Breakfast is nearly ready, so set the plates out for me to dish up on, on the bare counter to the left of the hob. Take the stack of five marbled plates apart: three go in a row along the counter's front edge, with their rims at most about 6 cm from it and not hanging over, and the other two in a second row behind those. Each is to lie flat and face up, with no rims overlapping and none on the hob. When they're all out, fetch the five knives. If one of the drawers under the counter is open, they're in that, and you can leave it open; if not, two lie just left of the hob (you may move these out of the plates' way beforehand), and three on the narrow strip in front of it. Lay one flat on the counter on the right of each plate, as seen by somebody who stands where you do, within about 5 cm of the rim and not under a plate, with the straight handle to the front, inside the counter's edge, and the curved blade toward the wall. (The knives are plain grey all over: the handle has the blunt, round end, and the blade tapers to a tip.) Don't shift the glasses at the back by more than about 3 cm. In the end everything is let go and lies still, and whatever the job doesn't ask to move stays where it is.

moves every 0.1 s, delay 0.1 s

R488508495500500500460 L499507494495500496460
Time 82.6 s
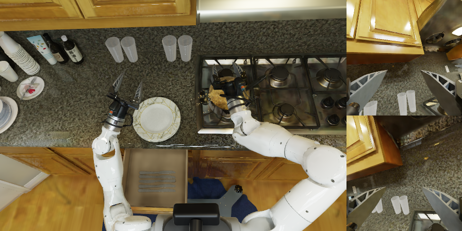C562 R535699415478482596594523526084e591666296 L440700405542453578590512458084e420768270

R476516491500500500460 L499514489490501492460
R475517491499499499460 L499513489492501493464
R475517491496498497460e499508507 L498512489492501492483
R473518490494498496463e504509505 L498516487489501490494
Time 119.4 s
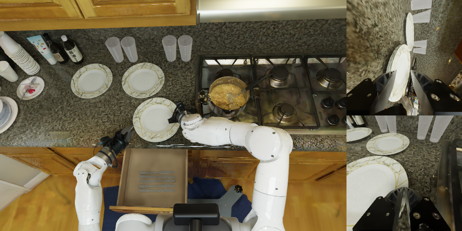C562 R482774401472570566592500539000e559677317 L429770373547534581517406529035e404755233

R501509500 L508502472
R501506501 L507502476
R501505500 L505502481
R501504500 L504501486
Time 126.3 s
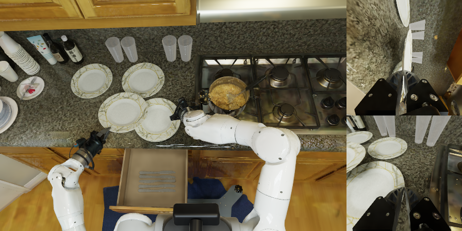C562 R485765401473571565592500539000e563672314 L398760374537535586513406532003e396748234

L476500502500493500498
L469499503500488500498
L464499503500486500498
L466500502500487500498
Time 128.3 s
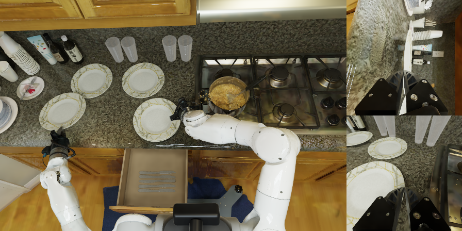C562 R485765401473571565592500539000e563672314 L333765379466536587486407533003e396750242

L475503503500493501498
L475503503500493501498
L471504503500492500498
L470504503500492500498
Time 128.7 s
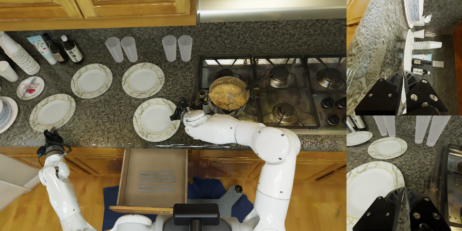C562 R485765401473571565592500539000e563672314 L323767380457536583483407532003e395749246

L475503503500493500498e500501517
L486501502500496501498e501502511
L494506501
L495511501500499500498
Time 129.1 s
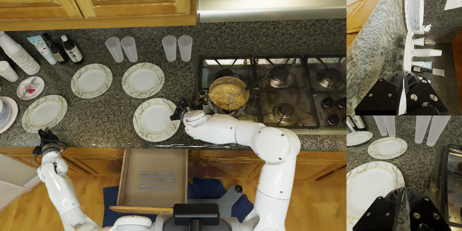C562 R485765401473571565592500539000e563672314 L314768381451535580481406530003e395749252

L495513500
L496509501
L496507501500499501498
L498504501
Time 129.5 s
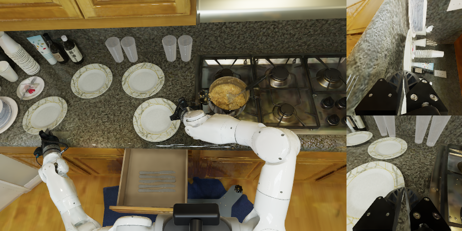C562 R485765401473571565592500539000e563672314 L312773381450536579481407530003e395750253

L499504501
L499505500
L500507500
L500505500
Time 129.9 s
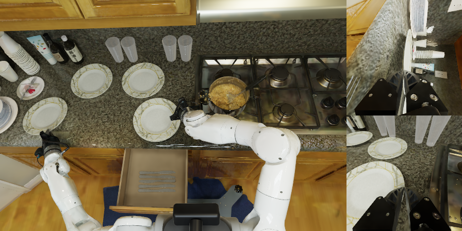C562 R485765401473571565592500539000e563672314 L312775381449536579481407530003e396750253

L500502501500500500540
L500499501500500500540
L500501500499500500540
L500502500499500500536
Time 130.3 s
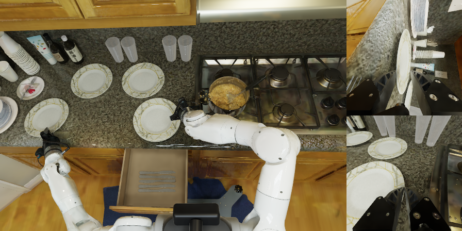C562 R485765401473571565592500539000e563672314 L312775381449536579480407530046e396751253

L500502500500500500523
L500502500500500500509
L500502500
hold
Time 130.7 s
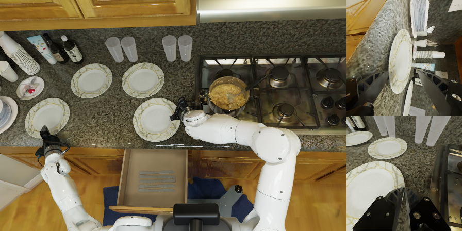C562 R485765401473571565592500539000e563672314 L312775381449536579480407530068e396751252

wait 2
L507500489
L514499478
L517491473
L517481474
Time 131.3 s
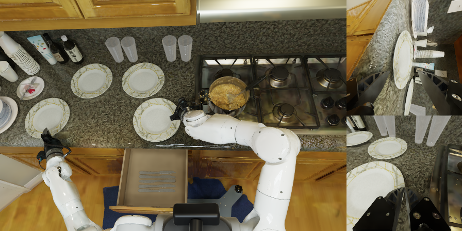C562 R485765401473571565592500539000e563672314 L317775374449536578480407530068e398753246

L510483485
L518492492500504500466
L530498494500507500466
L536498493500508500479
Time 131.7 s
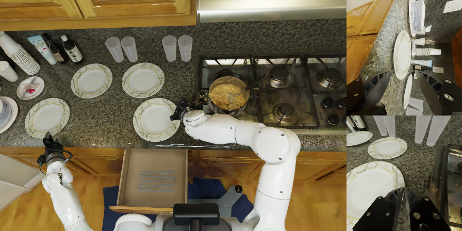C562 R485765401473571565592500539000e563672314 L325769370453535581482406531039e400754239

L522499496500505500500
L521500496500505500500
L530501495500507500500
L536502495500509500500
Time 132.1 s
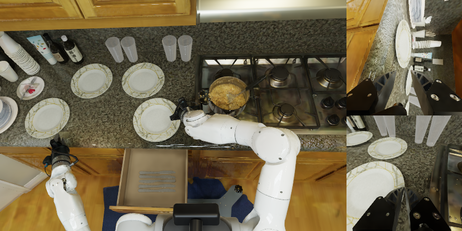C562 R485765401473571565592500539000e563672314 L335769369460535585485406532035e403755234

L522501497500506500500
L521501496500505500500e509505493
L531500495500507500500e511505490
L536501495500508500500
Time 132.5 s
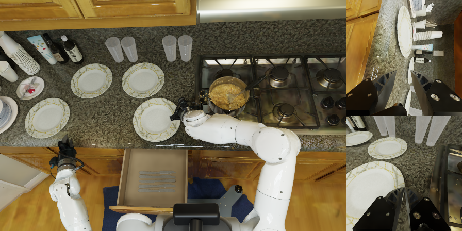C562 R485765401473571565592500539000e563672314 L349770367470535589489406534035e406756228

L522500497500505500500
L522501496500507499500
L531501496500511499500
L528502495500510500500
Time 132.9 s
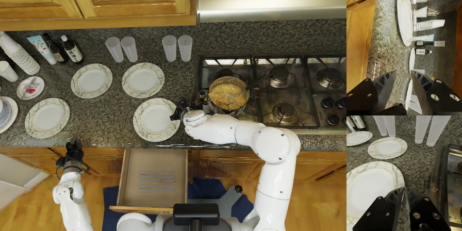C562 R485765401473571565592500539000e563672314 L361770366482535592493406535035e408756224

L529501495500512500500
L534502495500515500500
L523502496500510500500
L522502496500510500500
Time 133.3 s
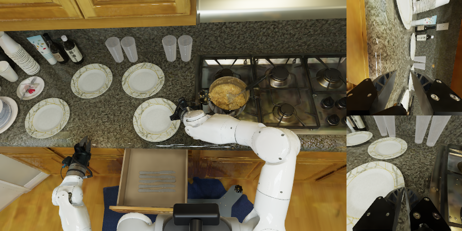C562 R485765401473571565592500539000e563672314 L373770365498535594499406535035e408754221

L531501496500514500500
L522502496500510500500
L522502496500511500500
L532502496500515500500
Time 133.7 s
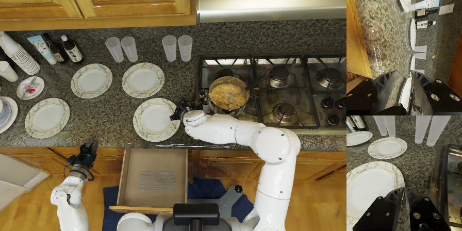C562 R485765401473571565592500539000e563672314 L384770363515534593506406534035e407752221

L523503497499511500500
L524503497499509499500
L532503496500511499500
L528503496500510500500
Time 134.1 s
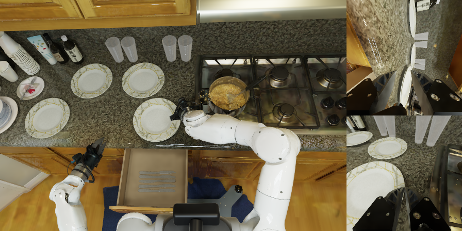C562 R485765401473571565592500539000e562672314 L395770362529534589511406533035e404750221

R496509500 L528502497500506500500
R493518501 L533501497500505500500e499494492
R492526499 L538502495500505500500e499492491
R495517499 L524503496499503500500
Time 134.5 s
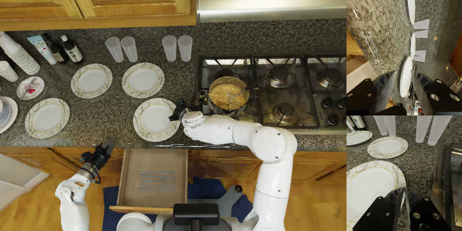C562 R483770401472570566592500539000e560675316 L409771361538534586514406531035e404749220

R498513499 L524502496499503499500
R499514500 L531502496500504500500
R499518498 L538502495500505500500
R498513498 L524501497500503499500
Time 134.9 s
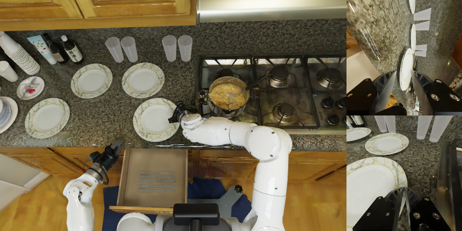C562 R483775401473570566592500539000e559678318 L421771360542534584516406530035e405748218

R499509499 L522502500499503500500
R499508499 L524504502499503500500e496498502
R500508499 L527502502500504500500
R500507499 L521503501500503500500
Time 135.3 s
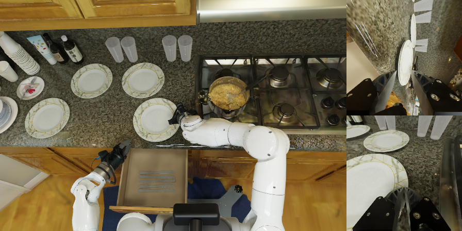C562 R482778401473570566592500539000e558679318 L430772360546535582517406530035e405749219

R500505499 L513501501
R499505499 L508502504
R499505499 L507503506
R499505499 L507503506
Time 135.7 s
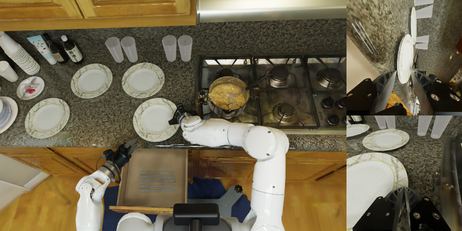C562 R483779401473570566592500539000e558680319 L434773362547535581518406530035e404749220

R499505498 L506503506
R499505498 L505503506
R500506498 L505502505
R500506498 L504502505
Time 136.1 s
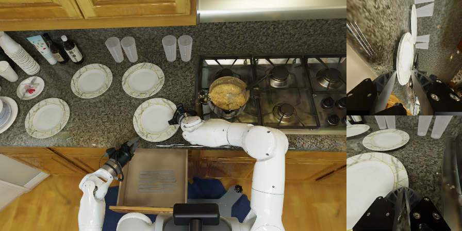C562 R482779402472570566592500539000e557680319 L436774364547534581518406530035e404750222

R500506498 L503502504
R500505497 L501501502
R500505497
R500504497
